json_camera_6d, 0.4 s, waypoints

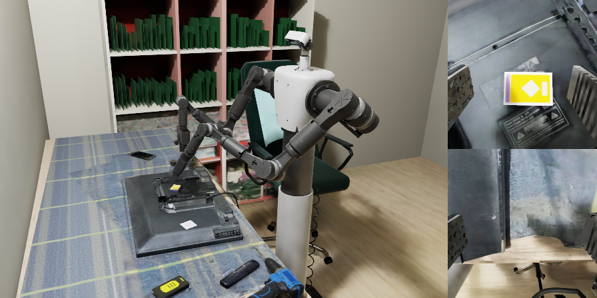R -229 17 2236, -2 94 33, -34 -32 89, 80. L -229 133 1836, -49 77 41, 22 -35 91, 66. Camera 903, 0 -94 -34
{"right": {"position": [-0.229, 0.017, 2.236], "rotation": [-0.942, 0.094, -0.322, -0.335, -0.315, 0.888], "gripper": 0.080}, "left": {"position": [-0.229, 0.133, 1.836], "rotation": [-0.846, -0.534, 0.002, 0.220, -0.346, 0.912], "gripper": 0.066}}

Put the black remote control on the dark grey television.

{"right": {"position": [-0.229, 0.017, 2.236], "rotation": [-0.942, 0.094, -0.323, -0.336, -0.315, 0.888], "gripper": 0.080}, "left": {"position": [-0.234, 0.169, 1.698], "rotation": [-0.881, -0.436, -0.185, -0.006, -0.380, 0.925], "gripper": 0.066}}
